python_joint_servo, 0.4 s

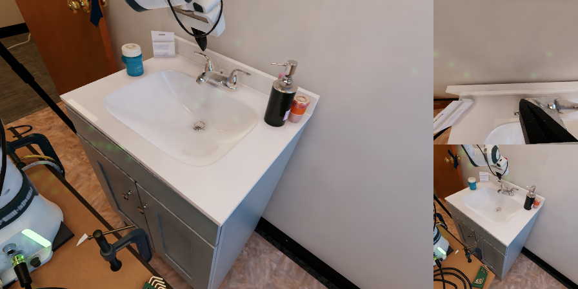R joints -3 20 10 -117 -26 159 78, 663 85 91, 40 -1 -92, -2 -100 0, 0. Camera 38 -416 432, 59 38 -71, 60 -79 7
arm.servo_j([-0.053, 0.357, 0.174, -2.051, -0.461, 2.773, 1.366])
arm.gripper.move(0.000)

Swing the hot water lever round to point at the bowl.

arm.servo_j([-0.017, 0.417, 0.129, -2.016, -0.515, 2.818, 1.426])
